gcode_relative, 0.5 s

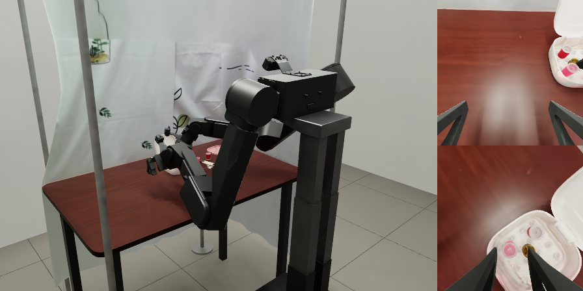R 550 112 69, 31 43 -85, 81 -58 0, 35. L 465 245 85, 76 0 -64, 0 -100 0, 97. Camera -768 982 699, 72 -61 -34, -65 -76 0

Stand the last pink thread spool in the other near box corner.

T1 G91 G1 X17.7 Y-88.7 Z-5.1 A0.3 B-0.6 C-23.9 S36.2
T2 G91 G1 X0.0 Y0.0 Z0.0 A0.0 B0.0 C0.0 S100.0
